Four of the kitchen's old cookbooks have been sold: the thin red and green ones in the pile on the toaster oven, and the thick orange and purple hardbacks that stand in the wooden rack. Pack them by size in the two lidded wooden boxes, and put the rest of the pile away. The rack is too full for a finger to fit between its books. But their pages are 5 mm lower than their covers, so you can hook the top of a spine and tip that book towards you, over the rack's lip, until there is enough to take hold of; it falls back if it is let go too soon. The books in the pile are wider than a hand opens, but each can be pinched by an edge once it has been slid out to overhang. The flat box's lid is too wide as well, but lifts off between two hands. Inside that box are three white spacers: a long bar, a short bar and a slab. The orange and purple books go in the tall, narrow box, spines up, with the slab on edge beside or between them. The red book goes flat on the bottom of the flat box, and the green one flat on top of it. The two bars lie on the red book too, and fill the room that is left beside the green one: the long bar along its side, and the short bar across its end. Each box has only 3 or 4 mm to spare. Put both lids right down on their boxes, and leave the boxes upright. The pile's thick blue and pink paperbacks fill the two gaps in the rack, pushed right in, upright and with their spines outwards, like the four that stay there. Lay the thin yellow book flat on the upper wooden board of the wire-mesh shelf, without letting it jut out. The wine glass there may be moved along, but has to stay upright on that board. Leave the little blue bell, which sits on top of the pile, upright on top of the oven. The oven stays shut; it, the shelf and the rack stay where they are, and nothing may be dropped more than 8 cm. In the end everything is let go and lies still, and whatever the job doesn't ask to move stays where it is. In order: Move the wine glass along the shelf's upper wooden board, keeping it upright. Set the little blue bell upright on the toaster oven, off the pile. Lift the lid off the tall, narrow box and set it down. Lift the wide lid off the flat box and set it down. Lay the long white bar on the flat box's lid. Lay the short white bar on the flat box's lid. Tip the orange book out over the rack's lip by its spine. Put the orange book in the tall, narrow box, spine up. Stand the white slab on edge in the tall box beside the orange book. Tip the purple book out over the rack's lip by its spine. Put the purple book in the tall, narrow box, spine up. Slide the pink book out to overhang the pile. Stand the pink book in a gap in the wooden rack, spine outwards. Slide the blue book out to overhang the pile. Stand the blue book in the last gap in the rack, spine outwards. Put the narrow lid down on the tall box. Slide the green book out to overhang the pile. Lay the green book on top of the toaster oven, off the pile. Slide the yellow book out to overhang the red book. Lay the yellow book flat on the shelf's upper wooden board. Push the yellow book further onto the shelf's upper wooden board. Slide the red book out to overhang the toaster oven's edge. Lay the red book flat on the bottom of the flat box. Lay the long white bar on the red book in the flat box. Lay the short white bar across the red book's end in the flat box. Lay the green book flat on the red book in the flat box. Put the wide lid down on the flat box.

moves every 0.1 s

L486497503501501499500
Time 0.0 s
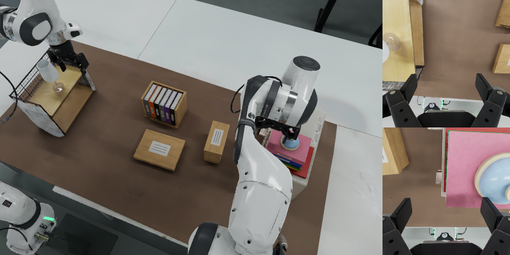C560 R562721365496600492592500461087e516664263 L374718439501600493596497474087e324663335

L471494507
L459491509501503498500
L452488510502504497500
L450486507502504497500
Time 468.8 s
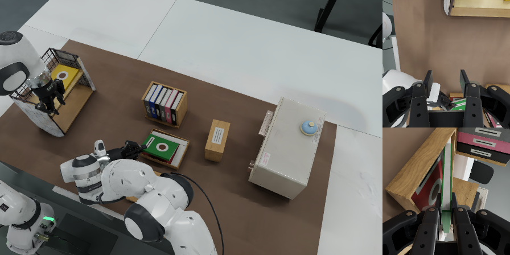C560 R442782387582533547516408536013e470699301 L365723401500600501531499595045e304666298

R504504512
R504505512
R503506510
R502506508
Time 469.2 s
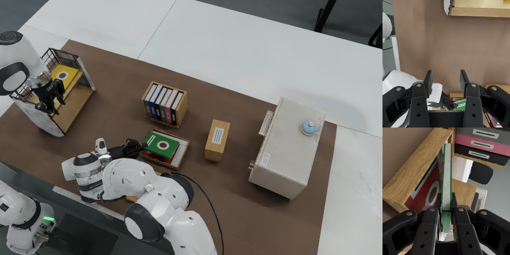C560 R443782389582532547516408536013e471699301 L365723401500600501531499595045e304666298

R502506506
R501506505
R501506505
R501506505
R501506504
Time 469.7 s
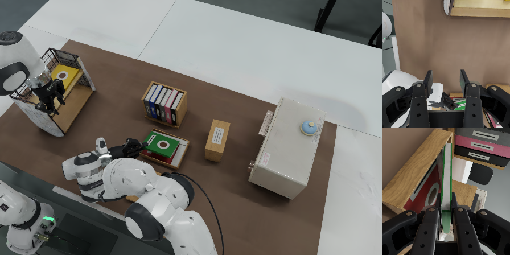C560 R443782390582532548516408536013e471699301 L365723401500600501531499595045e304666298

R501505502
R500505501
R500504499
R500504499
R500504499
R500504499
R500504499
R500504499
R500504499
R500504499
R500504499
R501500499
R501497499499500502490
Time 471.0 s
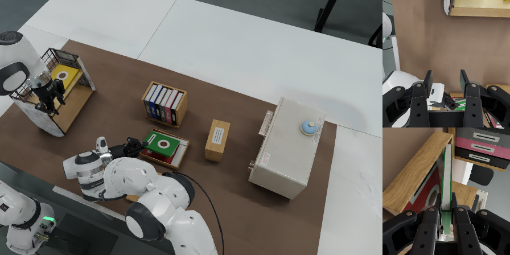C560 R443782391581533548516408536013e471700302 L365723401500600501531499595045e304666298

R502494499
R502491499499500503490
R502489497
R502487496500500503490
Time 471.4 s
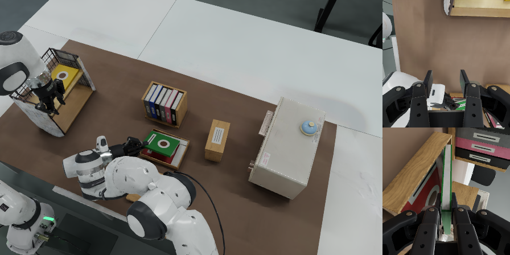C560 R443782391581535547518409536013e472699302 L365723401500600501531499595045e304666298

R501487494
R500487491
R499487489501500503490
R497487486
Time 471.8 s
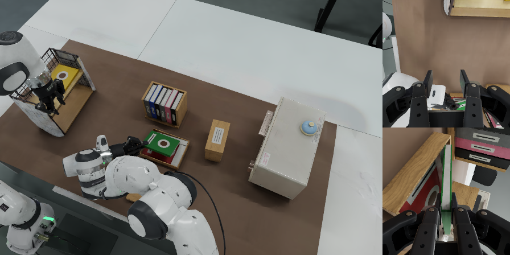C560 R443782392581536547519409536013e473699302 L365723401500600501531499595045e304666298

R497487484501500503490
R496488482502500503490
R497489482502500503490
R497490482502501503490
